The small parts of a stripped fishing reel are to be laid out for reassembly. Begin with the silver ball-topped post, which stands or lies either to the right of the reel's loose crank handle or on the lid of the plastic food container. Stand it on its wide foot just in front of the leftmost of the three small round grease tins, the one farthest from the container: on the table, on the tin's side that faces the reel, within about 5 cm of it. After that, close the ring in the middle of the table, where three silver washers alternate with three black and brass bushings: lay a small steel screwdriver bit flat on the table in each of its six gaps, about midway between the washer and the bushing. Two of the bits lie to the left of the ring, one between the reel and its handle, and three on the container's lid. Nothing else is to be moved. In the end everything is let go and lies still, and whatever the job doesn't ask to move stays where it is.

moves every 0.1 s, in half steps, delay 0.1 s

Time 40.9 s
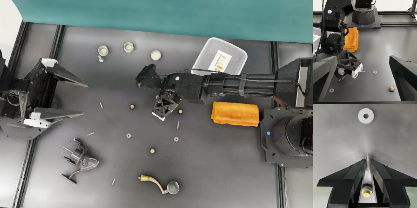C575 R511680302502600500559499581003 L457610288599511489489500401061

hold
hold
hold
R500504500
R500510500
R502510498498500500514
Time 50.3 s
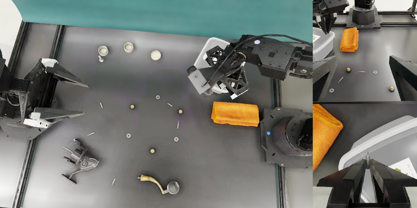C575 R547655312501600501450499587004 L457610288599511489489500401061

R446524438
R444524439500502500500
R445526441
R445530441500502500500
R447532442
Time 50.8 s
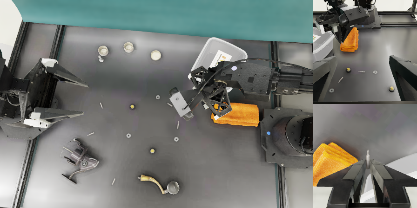C575 R536659298501600501452500588004 L457610288599511489489500401061

R447532444500502500500
R447534444
R447534444500502500500
R447534442
R447532442500502500500
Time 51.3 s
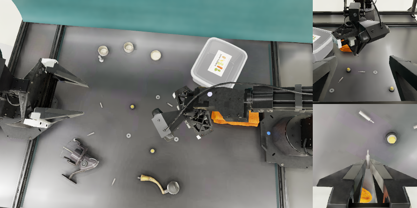C575 R524665285501600501454500589004 L457610288599511489489500401061

R447534442
R447532442500502500500
R465522463
R469522469
R472526472
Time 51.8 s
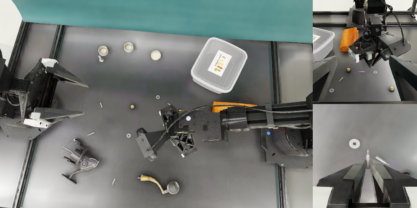C575 R514671274502600501455500589004 L457610288599511489489500401061

R469528469
R478518478
R483516483
R485518487500502502500
R487518487
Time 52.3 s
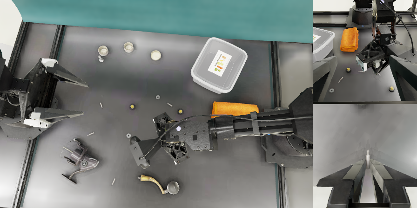C575 R510676269502600501456500590004 L457610288599511489489500401061

R487516489
R489514491
R491514491
R491514491
R489514493
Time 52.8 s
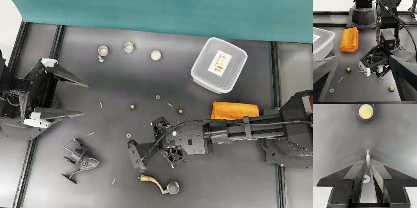C575 R508679267502600501456500590004 L457610288599511489489500401061

R492508495
R496504498
hold
hold
hold
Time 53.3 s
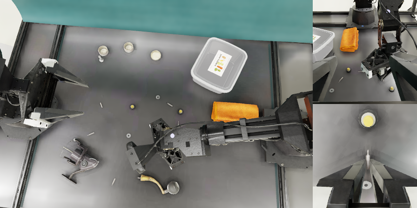C575 R507680266501600501456500590004 L457610288599511489489500401061

R500508500 L508522503511500511500
R500514500 L519544508522500522500
R500514500500502498514 L523560512531500531494
R502510500500502498510 L523556516533500531494
R506488499500500498512 L520556518533502531493
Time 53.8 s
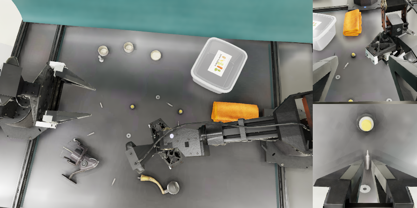C575 R506681266500600501456499590011 L459618288596526490487510401057

R512466499498500498506 L518556519531504531500
R526444500 L516554519529506532494
R540426501 L512552519525506530500
R538442503 L509532515514502521500
R552456503 L505534516514504523500
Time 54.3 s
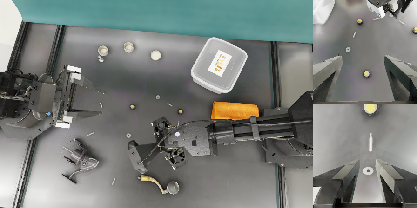C575 R509673266501600501457500590019 L462632291586550495478529407049

R567464504 L503542516520508526500
R581462505 L502552520523510532494
R585466505 L500552520523510532494
R587470505 L498550520521512532493
R589472504 L494550519521514534500
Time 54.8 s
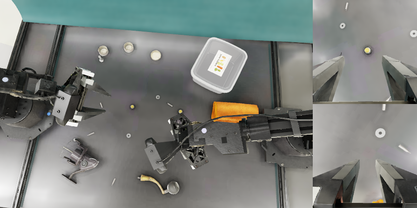C575 R522664267500600501457499590019 L462644294572570498462536415043

R589474504 L490550521519516534494
R589478504 L488548519517516535500
R589478504 L484548519515516535495
R591480504 L483546517515518535500
R589480502 L479544518513520535495
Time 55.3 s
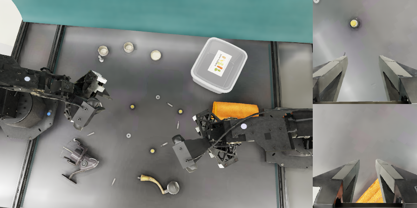C575 R539658268499600501457499590019 L458657297549587501441534427035

R589482502 L479540518511520535500
R562492501 L487524515506512522500
R536504501499500494500 L485522513504512522500
R518510500499500494500 L481526514504516526500
R514510499499500494500 L485520509502510520500
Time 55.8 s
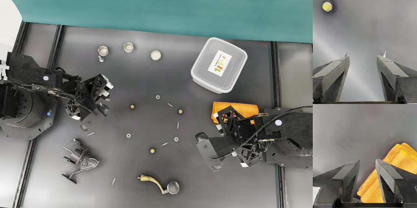C575 R550653268499600501457499590019 L453667300526597502422522441031

R514512499499500494500 L485516509502510520493
R512512499499498494500 L483516510502512520493
R508508499 L483516512502512520495
R506506499 L489508509501508514500
R504504500 L491506507499506512500
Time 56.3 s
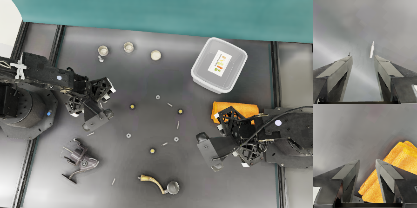C575 R552654268500600501457500590019 L450671301512599501416511448024

L491504507499506510500
L489506507499508510500
L489506507499508510500
L490504505499506510500
L490504505499504510500
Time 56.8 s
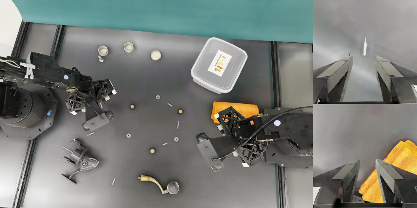C575 R552654268501600501457500590019 L447674302503600501412503454024

L494500505499502506500
L498496504
L500492504
L502492504
L502492502
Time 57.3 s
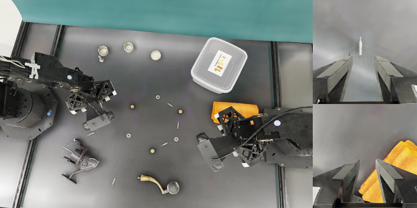C575 R552654268501600501457500590019 L446675302498600500411499455024

L502492504
L500494502
L502494502
L502496500
hold
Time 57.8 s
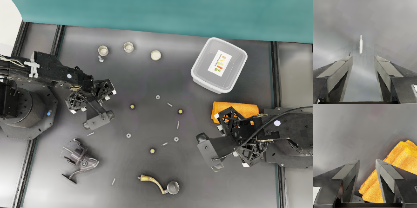C575 R552654268501600501457500590019 L446674302499600500411499455024

hold
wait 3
L496518500500506502500
L492532501500510502500
L488534501500510504500
L482536500501506506500
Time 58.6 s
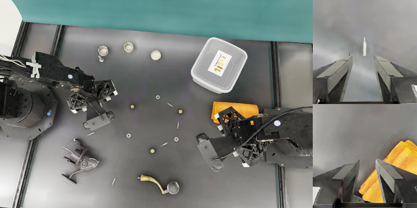C575 R552654268501600501457500590019 L447676302500600500409500458024

L484536499501506506500
L484528501499504506500
L484526499499502506500
L484526499
L484526499
